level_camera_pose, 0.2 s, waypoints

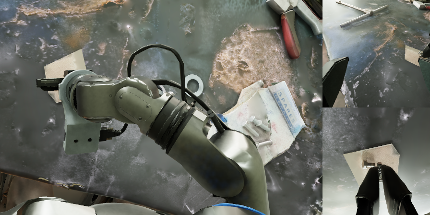R 120 675 98, -3 99 17, -99 -1 -10, 4. L -66 569 114, 70 28 65, 69 -4 -72, 82. Camera 705, 39 92 10, 92 -39 0
R530669275497599517401499490004 L484642279570528565569496428082

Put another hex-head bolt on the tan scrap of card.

R528671276498598519400499494000
